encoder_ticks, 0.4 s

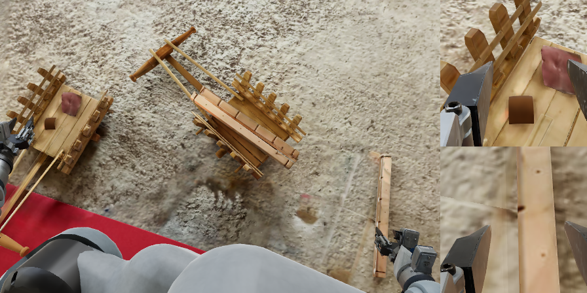R joints -50 25 -43 86 69 4 11, 367 -359 63, 57 16 -81, 26 -97 0, 49. L joints 115 -57 -66 -81 -52 -1 13, 218 716 212, 76 39 -53, 45 -89 0, 46. Camera 97 59 1196, 26 12 -96, 40 -92 0
1478,2338,1558,3023,2832,2088,2175,49,3352,1402,1299,1126,1462,2038,2195,46

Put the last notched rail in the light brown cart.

1468,2373,1584,2973,2824,2076,2159,50,3352,1402,1299,1126,1462,2038,2195,47
